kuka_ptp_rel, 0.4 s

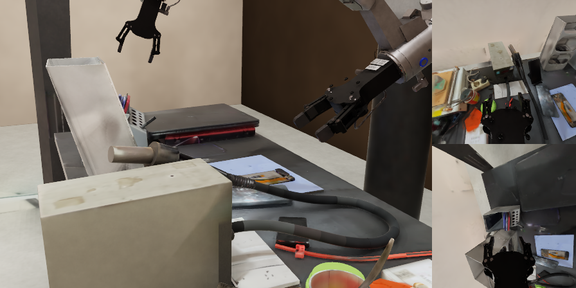R joints 30 45 -27 -86 135 -24 -78, 506 -363 262, 35 -4 -94, -92 17 -35, 70. L joints 36 14 3 -120 -8 28 1, 365 236 213, 81 -10 -57, -14 -99 -2, 70. Camera 709 778 384, -33 -90 -30, -94 34 0

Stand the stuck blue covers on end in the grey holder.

END
